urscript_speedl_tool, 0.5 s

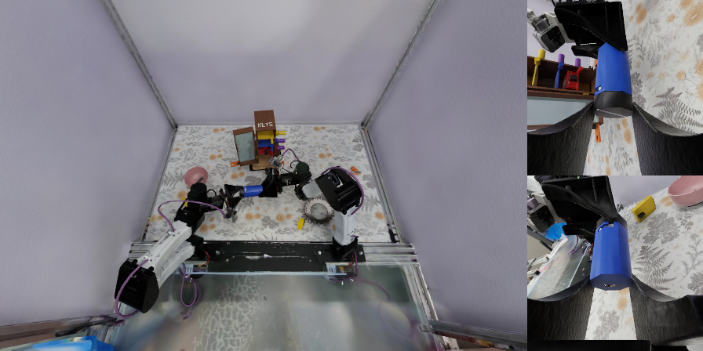R -30 823 407, -98 -5 -21, -20 53 82, 46. L -115 804 390, 92 24 32, -4 85 -53, 47. Camera 957, -2 86 51, 100 2 0

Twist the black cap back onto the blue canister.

speedl(in_tool([0.001, 0.001, 0.000, 0.00, 0.01, 0.02]), a=5) # right
rq_move(255) # right
speedl(in_tool([-0.012, 0.002, -0.004, 0.02, -0.06, -0.04]), a=5) # left
rq_move(253) # left
